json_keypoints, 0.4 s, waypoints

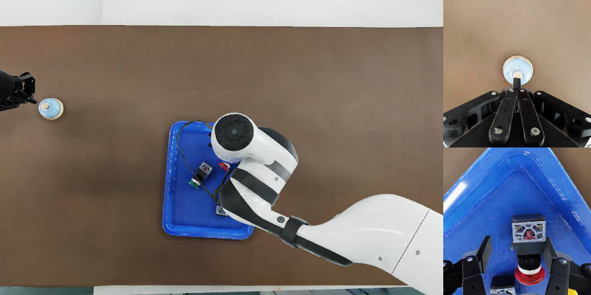R 523 -28 26, 0 0 -100, -70 -71 0, 63. L 668 518 94, -1 0 -100, 68 -73 -1, 1. Camera 446 5 866, 11 -1 -99, -1 -100 1
{"right": {"points": [522.9, -27.2, 146.1, 552.1, 1.9, 26.0, 493.7, -57.3, 26.2]}, "left": {"points": [668.8, 517.8, 214.4, 675.1, 510.5, 94.4, 661.0, 525.5, 94.5]}}

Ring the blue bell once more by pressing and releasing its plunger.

{"right": {"points": [520.8, -28.0, 147.9, 549.7, 1.0, 27.7, 491.5, -58.0, 28.1]}, "left": {"points": [668.8, 517.9, 214.3, 674.9, 510.8, 94.3, 661.2, 525.4, 94.4]}}
